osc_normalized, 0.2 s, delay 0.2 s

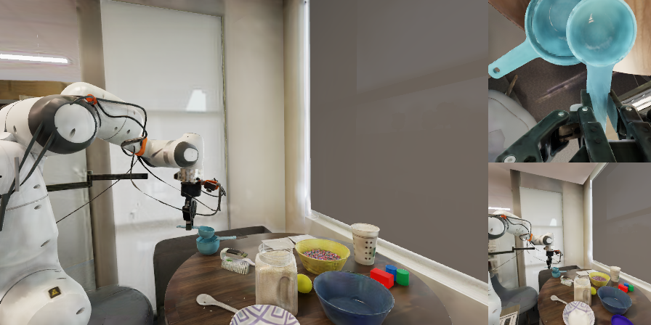R 364 323 116, -7 -2 -100, -46 -88 5, 21. Camera 160 -561 407, 44 89 -6, 90 -45 -2

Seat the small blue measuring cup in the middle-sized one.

[-0.001, 0.003, -0.003, 0.004, 0.000, 0.004, 1.00]
